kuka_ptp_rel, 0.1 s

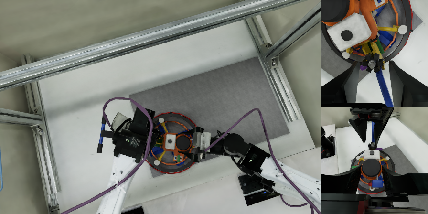R joints 41 72 29 27 -26 -8, 232 -13 156, 37 89 -26, 92 -38 2, 62. L joints -34 101 91 -74 -1 -75, 267 94 159, 11 -6 -99, -67 74 -12, 52. Camera 233 70 956, 18 -5 -98, -28 -96 0

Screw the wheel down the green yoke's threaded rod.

R: PTP_REL {A1 -1.02, A2 -0.14, A3 0.00, A4 -0.32, A5 -0.97, A6 -0.30}
R: GRIP(21.4)
L: PTP_REL {A1 0.74, A2 -2.94, A3 -0.87, A4 0.92, A5 -0.54, A6 3.06}
L: GRIP(46.0)
